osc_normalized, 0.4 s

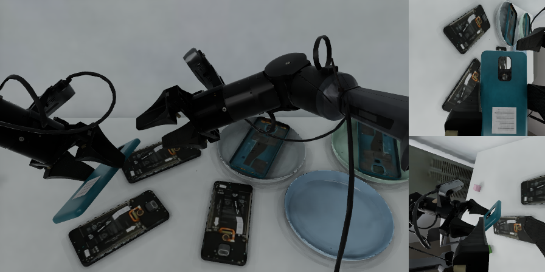R 432 92 151, 2 89 -45, 28 -43 -86, 65. L 381 175 127, 12 -69 -72, -23 -72 65, 76. Camera 27 20 524, 72 -1 -69, -1 -100 0

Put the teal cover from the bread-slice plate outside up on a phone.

[-0.076, -0.059, -0.152, -0.212, -0.582, 0.458, 0.88, -0.241, 0.001, -0.134, 0.423, -0.406, -0.480, -0.31]
